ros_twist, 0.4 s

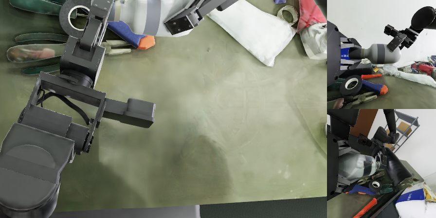R 425 25 164, -41 76 -51, 78 0 -62, 72. L 425 132 166, 94 -32 -8, -8 0 -100, 37. Camera 151 181 721, 20 -24 -95, -4 -97 24

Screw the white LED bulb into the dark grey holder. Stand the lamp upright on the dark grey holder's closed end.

right_twist: {linear: {x: -0.001, y: 0.002, z: 0.003}, angular: {x: 0.01, y: -0.01, z: 0.00}}
right_gripper: {position: 0.031}
left_twist: {linear: {x: -0.005, y: -0.008, z: -0.001}, angular: {x: 0.00, y: -0.01, z: 0.00}}
left_gripper: {position: 0.064}
